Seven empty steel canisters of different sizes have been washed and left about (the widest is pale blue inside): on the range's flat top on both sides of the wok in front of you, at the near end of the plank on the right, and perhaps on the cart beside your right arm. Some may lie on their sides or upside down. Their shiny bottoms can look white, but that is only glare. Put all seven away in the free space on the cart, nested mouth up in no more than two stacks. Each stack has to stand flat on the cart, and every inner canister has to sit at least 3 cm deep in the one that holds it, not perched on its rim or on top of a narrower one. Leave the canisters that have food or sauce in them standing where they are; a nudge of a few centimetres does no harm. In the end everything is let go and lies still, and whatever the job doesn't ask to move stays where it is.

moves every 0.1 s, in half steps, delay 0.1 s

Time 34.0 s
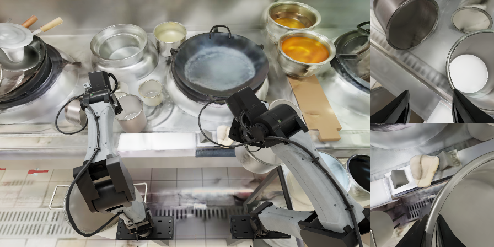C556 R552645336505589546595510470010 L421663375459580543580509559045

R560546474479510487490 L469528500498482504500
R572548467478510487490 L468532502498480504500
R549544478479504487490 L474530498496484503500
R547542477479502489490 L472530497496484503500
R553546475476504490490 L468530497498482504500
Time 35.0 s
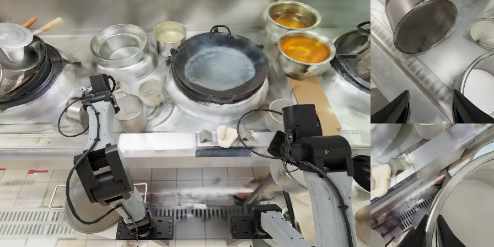C556 R579645320519588543586506449010 L414670378450578539569509572045

R550544476476494499490 L462538496499476506500
R557542475475496501490 L458542495499474506500
R555540479477492502490 L457544492499472506500
R553540479478488504490 L458544490499472506500
R552540481481486506490 L458544490499472506500
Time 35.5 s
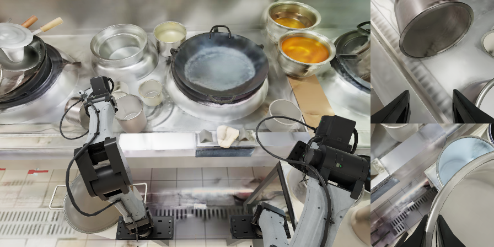C556 R592645311528589537580501439010 L408675379444575534560508580045

R554540482483486507490 L457544487499472506500
R557538484487484509490 L455544487501470507500
R563540482488486510490 L456544485501470507500
R569542479490486511490 L457544483499470506500
R569548474495486511490 L460544482499472506500
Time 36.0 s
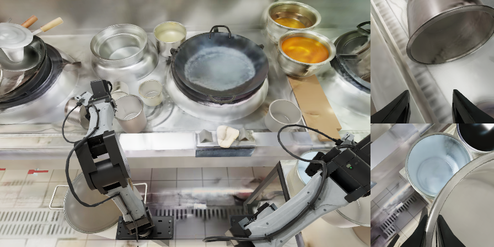C556 R604646301534589530574494433010 L402681380437573528547507588045

R567552469497486510490 L459542484501472507500
R558560469502484510490 L464538482501476507500
R550566471504484509490 L467536481499478506500
R534574477509484509490 L476528481496484504500
R523578480511484510490 L481522484496488504500
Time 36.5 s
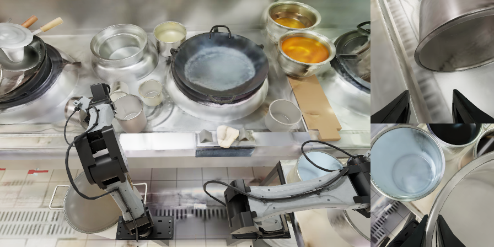C556 R615653289538589524571489430010 L397685379433570522537506593045

R513584488513484511490 L487516487496490504500
R507582495513484506490 L487516487496492503500
R504582506513484506490 L488516487496494503500
R501582512514484507490 L488516487495494502500
R503590517515486510490 L492514489495494502500
